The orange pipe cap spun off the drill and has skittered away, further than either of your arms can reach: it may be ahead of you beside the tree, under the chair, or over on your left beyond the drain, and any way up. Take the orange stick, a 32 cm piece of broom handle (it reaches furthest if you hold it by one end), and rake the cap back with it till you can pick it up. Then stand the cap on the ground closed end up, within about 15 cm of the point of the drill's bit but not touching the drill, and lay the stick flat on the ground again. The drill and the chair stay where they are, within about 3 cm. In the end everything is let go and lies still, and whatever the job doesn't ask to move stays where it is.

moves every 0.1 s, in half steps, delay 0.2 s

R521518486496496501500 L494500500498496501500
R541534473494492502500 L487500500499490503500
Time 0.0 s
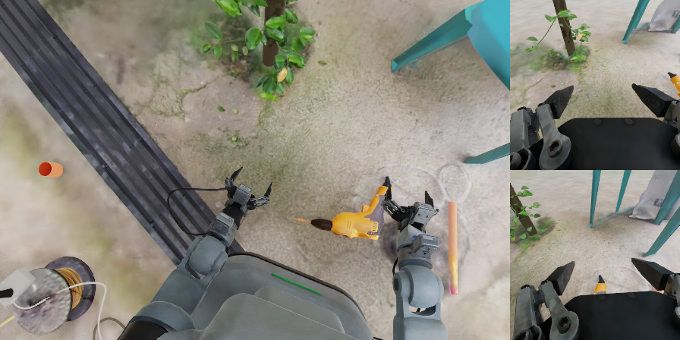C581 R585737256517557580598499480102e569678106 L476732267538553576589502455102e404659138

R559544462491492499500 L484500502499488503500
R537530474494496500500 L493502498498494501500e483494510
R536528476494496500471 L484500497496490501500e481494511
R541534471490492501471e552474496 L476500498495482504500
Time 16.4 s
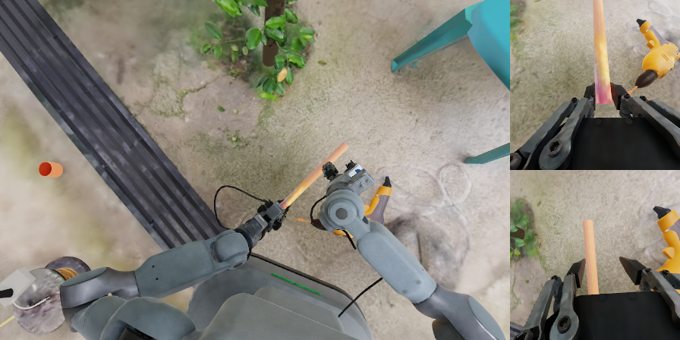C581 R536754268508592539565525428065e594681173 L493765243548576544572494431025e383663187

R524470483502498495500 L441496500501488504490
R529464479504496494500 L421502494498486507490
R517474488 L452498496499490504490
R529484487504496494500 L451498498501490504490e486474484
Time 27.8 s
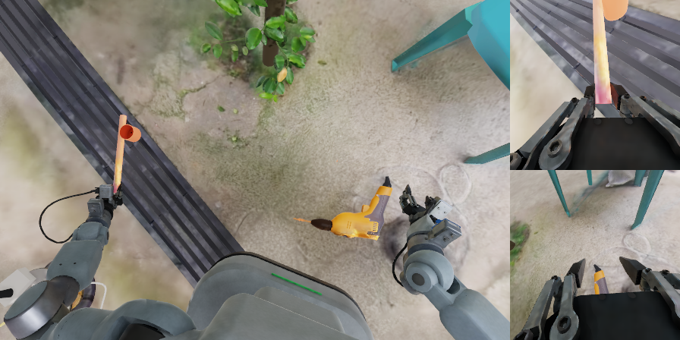C581 R593740252525575561585513449065e627647139 L328783262480576562596527497025e373647182

L552502498500516494490
L564504496500520494490
L556504495498516494490
L557504492498514494490
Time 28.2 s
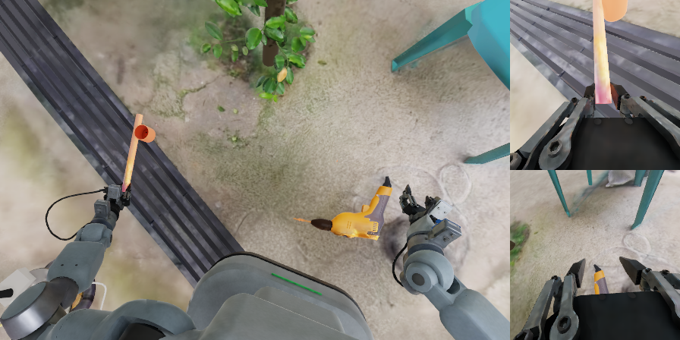C581 R593740252525575561585513449065e627647139 L339784262491576564596524485025e373645182

L567502491497518492490e499492490
L556502491498514494490
L552500490500512494490
L563500486500516494490
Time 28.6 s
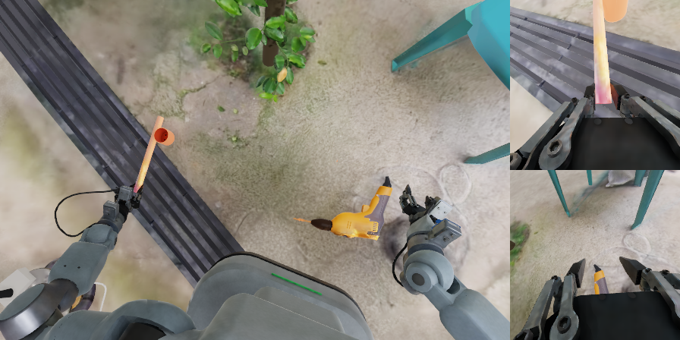C581 R593740252525575561585513449065e627647139 L352785261502577564595519474025e372644181

L555502487498514494490
L557502482497514492490
L565502479497518492490
L557504480498514494490
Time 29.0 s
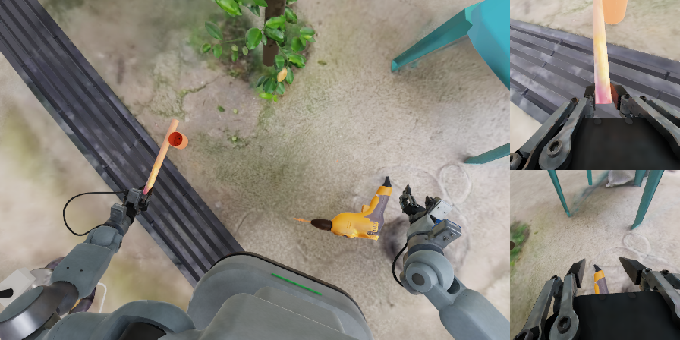C581 R593740252525575561585513449065e627647139 L362785259510577563593516465025e372643180

L555502476498514494490
L565500473497516492490
L556502474495514493490
L556502472496514495490
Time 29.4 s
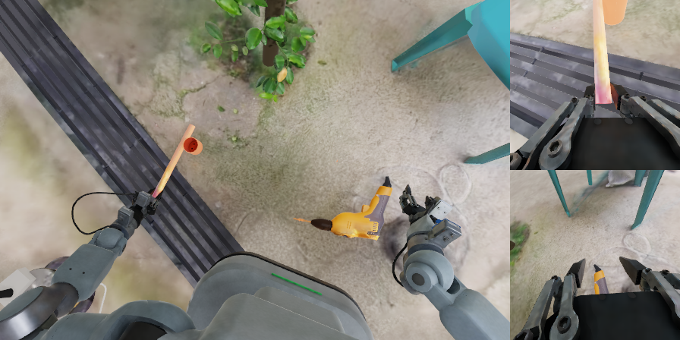C581 R593740252525575561585513449065e627647139 L375785255521577560588511454025e371641180

L556500472498514494490
L555502470498512494490
L531502480497506497490
L526500484497506497490
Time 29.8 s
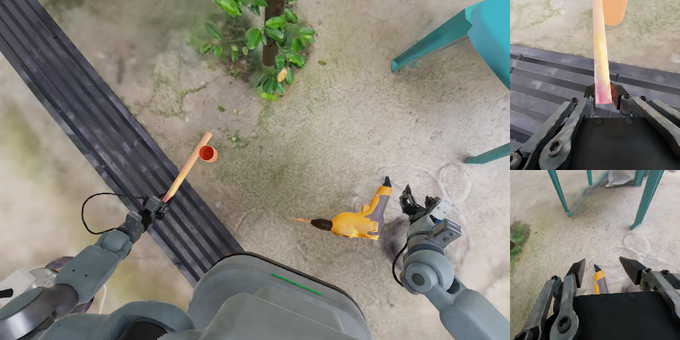C581 R593740252525575561585513449065e627647139 L384785251529577557584508447025e371640181

L526500484497506497490
L529502481499506496490e501500491
L525502481499506496490e503502490
L518500485
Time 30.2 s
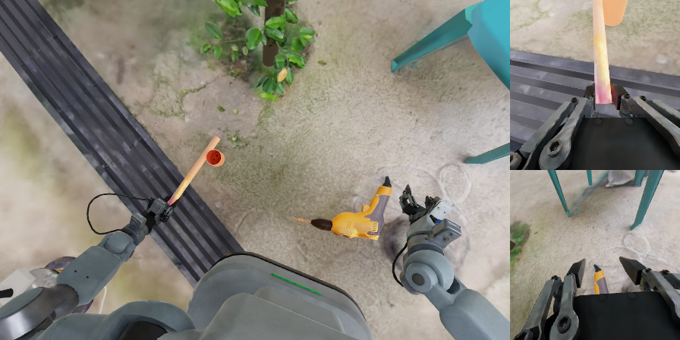C581 R593740252525575561585513449065e627647139 L389785248532578554582505444025e370640180

L514498493499504498490
L516498492
L516500492499504498490
L516500490
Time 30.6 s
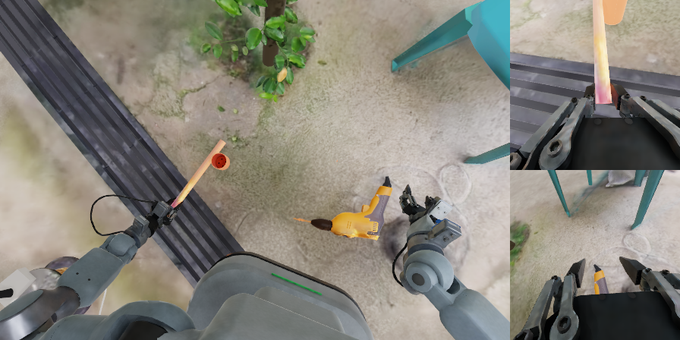C581 R593740252525575561585513449065e627647139 L393785246535577553581504441025e371640179

L512500492
L507500495
L502502495
L502502495
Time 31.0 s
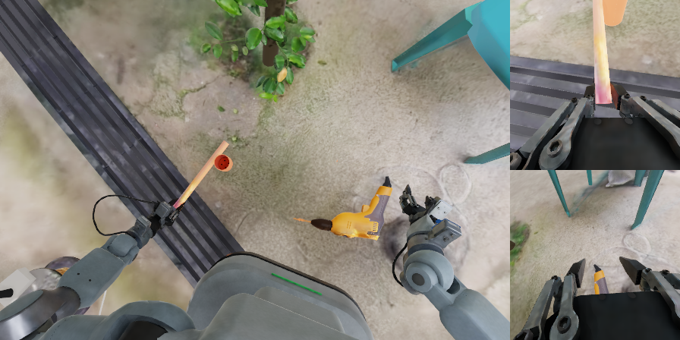C581 R593740252525575561585513449065e627647139 L395785245536577552580503440025e371640179

L502502495
L502500495
hold
hold
hold
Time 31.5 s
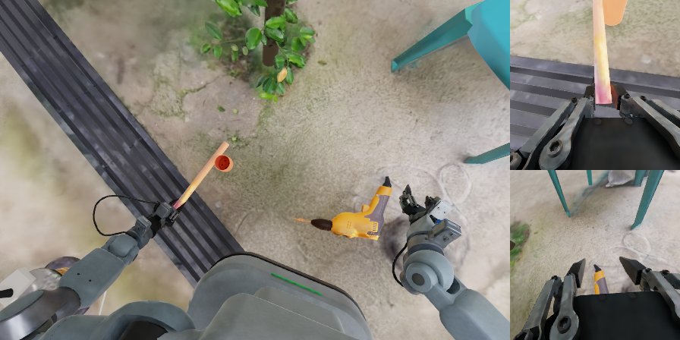C581 R593740252525575561585513449065e627647139 L395785244536577552580503440025e371640179

hold
L504502518
L508504535499496498490
L515504560501492497490
L517504572503492497490
L517504571503492497490
L515504571503492497490
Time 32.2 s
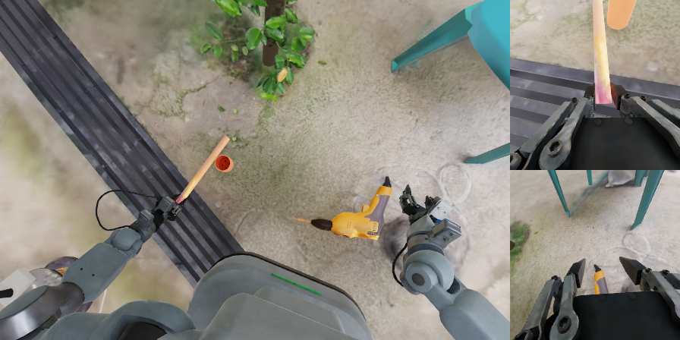C581 R593740252525575561585513449065e627647139 L397787251535577553582502443025e372643181

L517506572503492497490
L519506570501492497490
L516504562501492497490
L512504553501494497490
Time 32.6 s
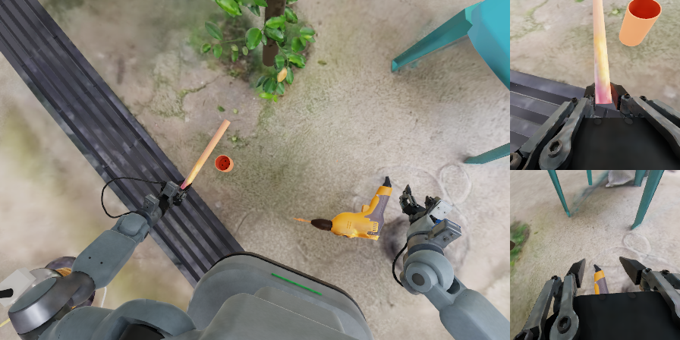C581 R593740252525575561585513449065e627647139 L401788265534576556585501447025e374649184

L510504541501496497490
L508504533501496497490
L506504528
L504502522500496500490
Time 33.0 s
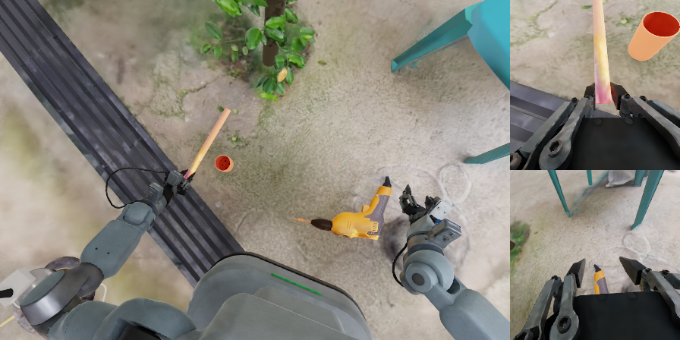C581 R593740252525575561585513449065e627647139 L403789274533575558587500451025e376653187

L502506516
L504510511
L501512510
L501514508
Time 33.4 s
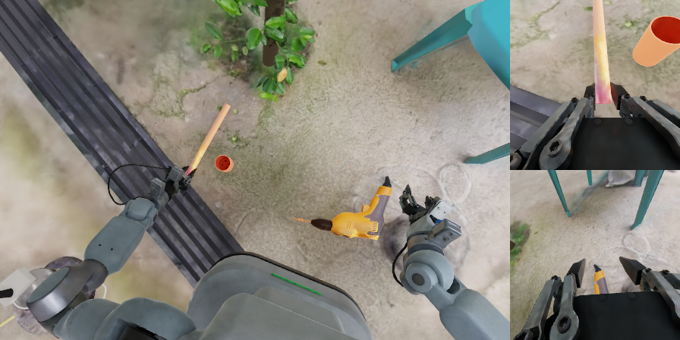C581 R593740252525575561585513449065e627647139 L404790278532575558588500452025e378656188

L501512508e512518498
L500506506501498497524
L497500503501498497524
L495498504500500500520
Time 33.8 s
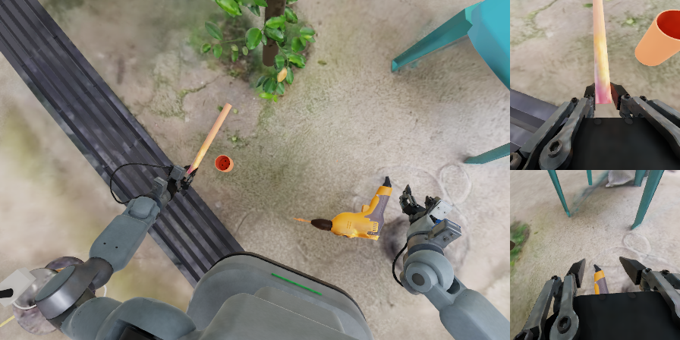C581 R593740252525575561585513449065e627647139 L405792279532574558588499452027e380658188

L498498505500500500506
L497500503
hold
hold
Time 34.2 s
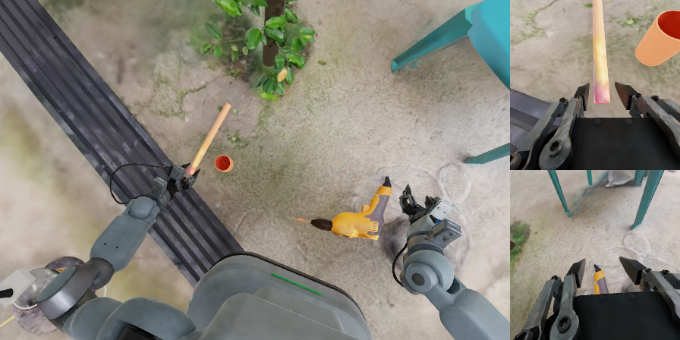C581 R593740252525575561585513449065e627647139 L404792279532574559588499452047e380659188

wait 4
L509468497504500499500
L519436493506500498500
L541436483516500492540
L557450475525498487540
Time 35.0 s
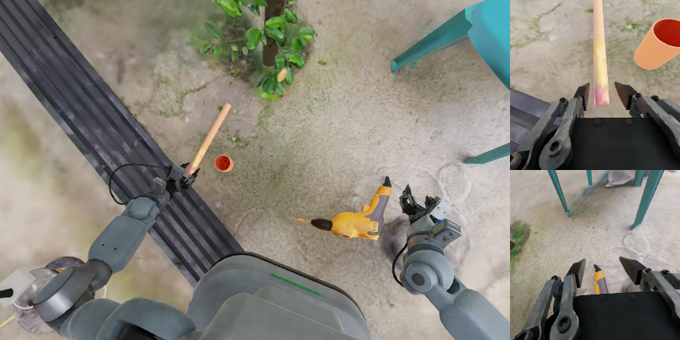C581 R593740252525575561585513449065e627647139 L405788279532573560588500453047e379657186

L560474460524496485534
L555482463524496485515
L548486468524496485505
L539492467519496489500
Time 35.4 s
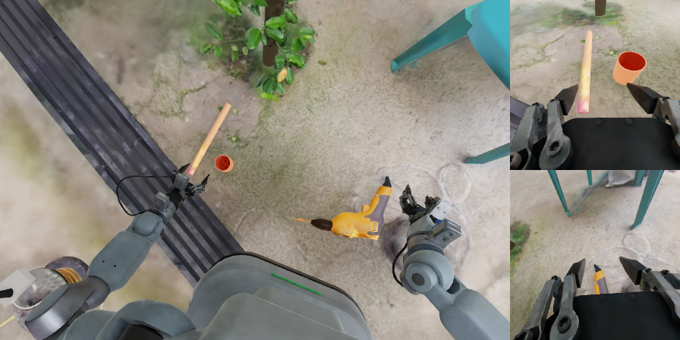C581 R593740252525575561585513449065e627647139 L416778276537558573589500454089e379655177

L530498472514496493500e537530455
L527500486511498494500e536530464
L520502497507498495500
L517500505
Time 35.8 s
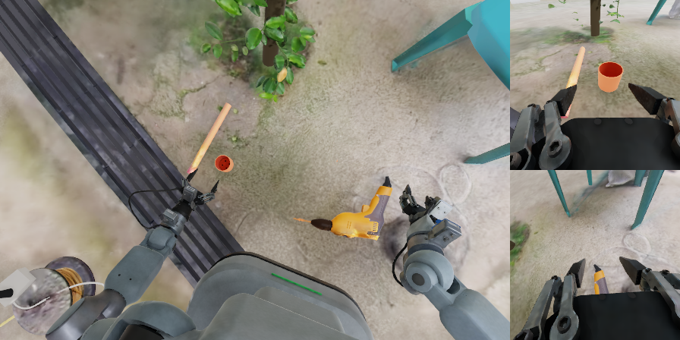C581 R593740252525575561585513449065e627647139 L425776270540544580590499456092e386661169

L517500505504498499500
L515502501504498499500e529520479
L516504498504500499500e532522476
L509502501504498499500
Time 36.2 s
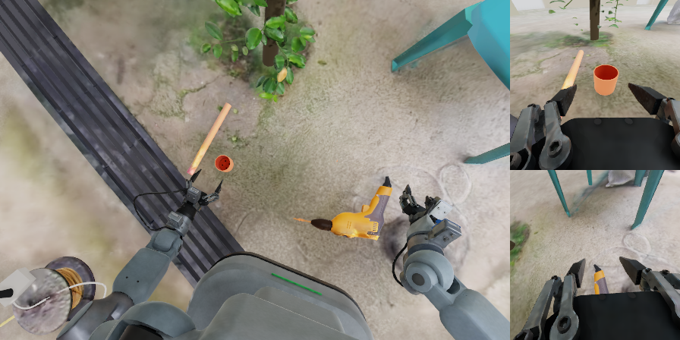C581 R593740252525575561585513449065e627647139 L428776270540540582590499457092e390665167

L508500506504498499500
L507500502
Le513508489
Le513506489
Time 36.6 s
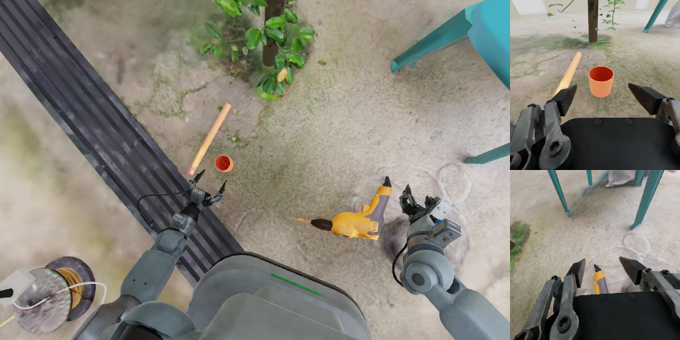C581 R593740252525575561585513449065e627647139 L431776270540538583590499457092e394668163

hold
hold
L501502496
L501502497
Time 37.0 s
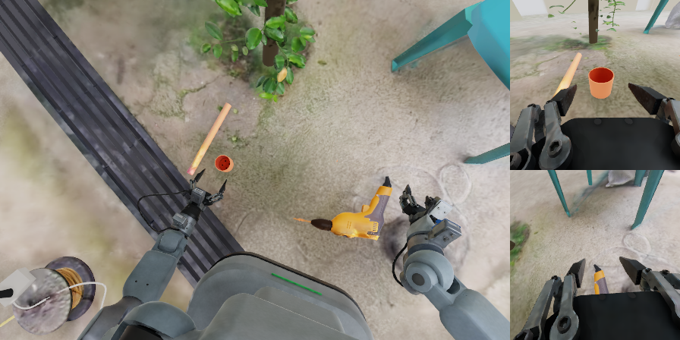C581 R593740252525575561585513449065e627647139 L431776271540537584590499457092e396669162

hold
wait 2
L507516513
L511532526
L518534534502500499494
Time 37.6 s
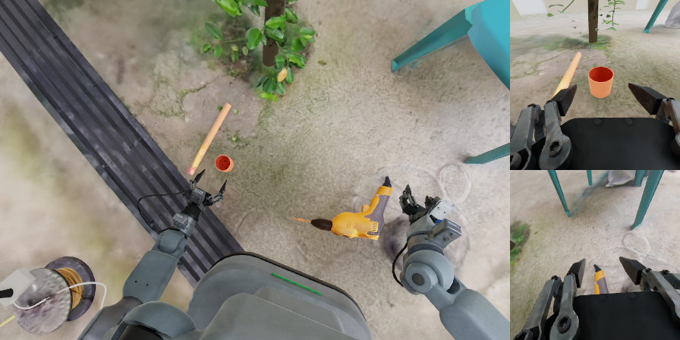C581 R593740252525575561585513449065e627647139 L431777271540538584590499457092e396670163

L517528534502500499494e538538523
L515522531e535532515
L502512523
L501508521500500500493
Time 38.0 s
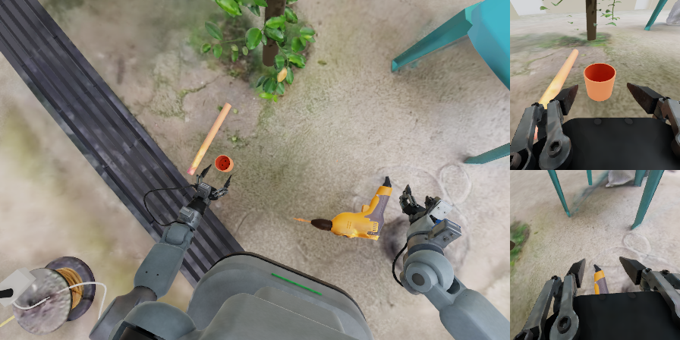C581 R593740252525575561585513449065e627647139 L435783276541537583590499457087e401676167

L504510518500500500494
L509508518500500500495
L508508512e522516503
L508508512e526516501
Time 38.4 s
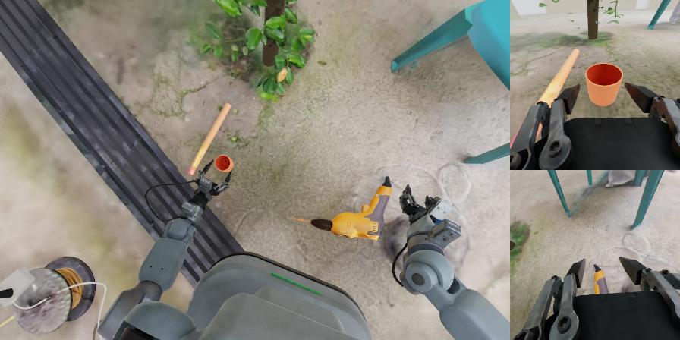C581 R593740252525575561585513449065e627647139 L435785280540537584590499457081e404679170

L502506516
L500506517
L501504510
L502502506500500500460
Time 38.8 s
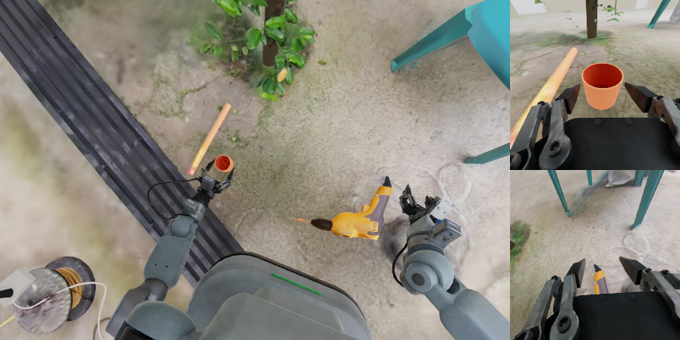C581 R593740252525575561585513449065e627647139 L437787282540538583590499457080e408681170

L503500501500500500460
L501500502500500500460
L501500502502500499460
L501500502502500499460
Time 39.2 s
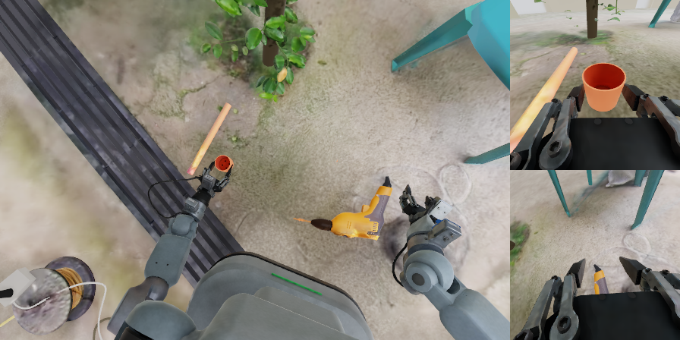C581 R593740252525575561585513449065e627647139 L437787283540538583590499457061e408681171

L501500502500500500460
hold
hold
hold
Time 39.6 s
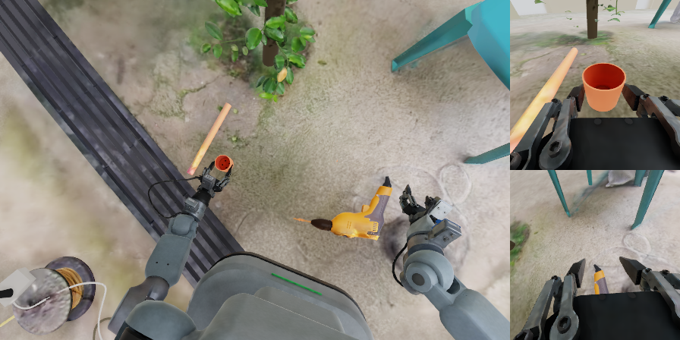C581 R593740252525575561585513449065e627647139 L437787283540537584590499457061e408681171

hold
L504482494491494499490
L511462490480488499490
L516460486475486496490
L519466493473484497490
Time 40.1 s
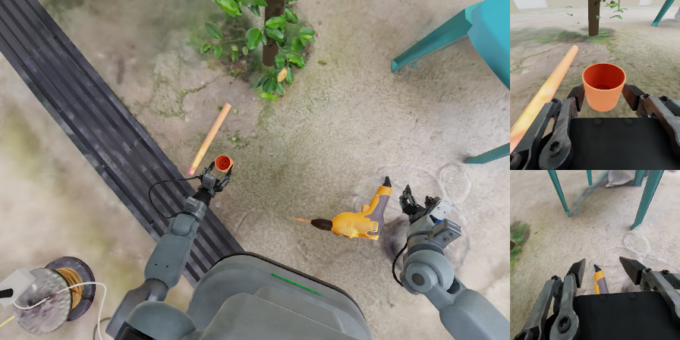C581 R593740252525575561585513449065e627647139 L438786282537543582592497460061e407680169

L519478493471482497490
L519480493471482496490
L518484491471482496490
L514484493471482497490
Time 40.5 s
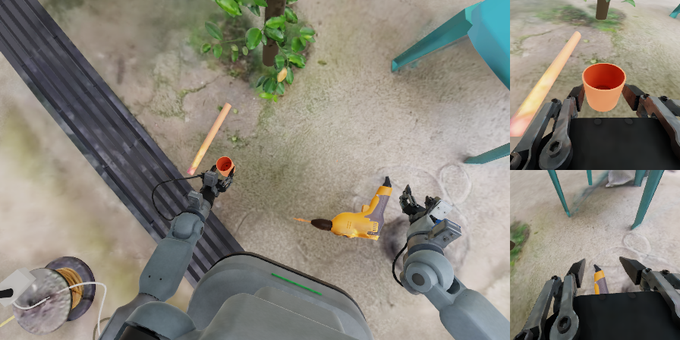C581 R593740252525575561585513449065e627647139 L440783278527562573596487476061e404675160

L517486494471482496490
L515488495471482496490
L515488499473482497490
L517488500473482497490
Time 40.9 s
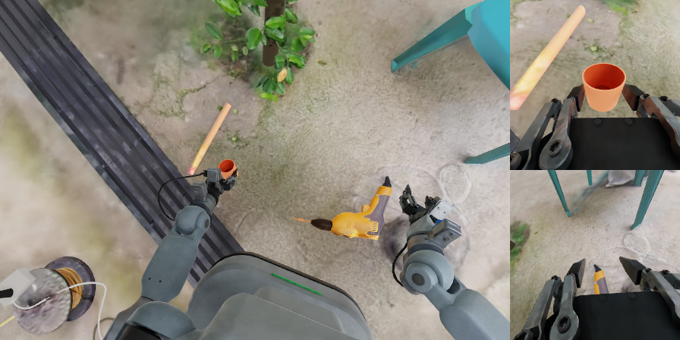C581 R593740252525575561585513449065e627647139 L442783275520576561598482491061e406675158

L516490498471482496490e512520528
L515490501471482496490e509520537
L513492500471484497490
L516494498471482497490
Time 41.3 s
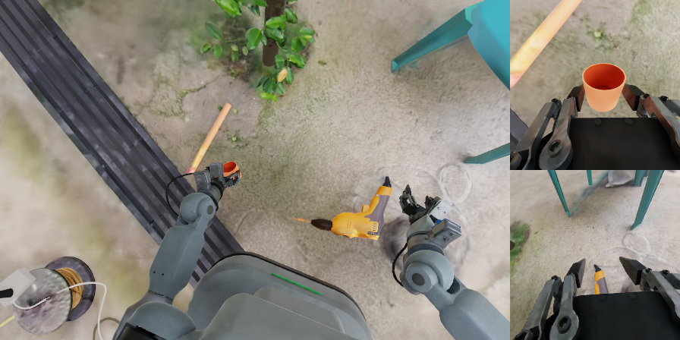C581 R593740252525575561585513449065e627647139 L445782273514588545597480510061e410679162

L514496497470484498490e450494581
L514498493470486498490e459496582
L510500492470486500490
L512500492470484498490
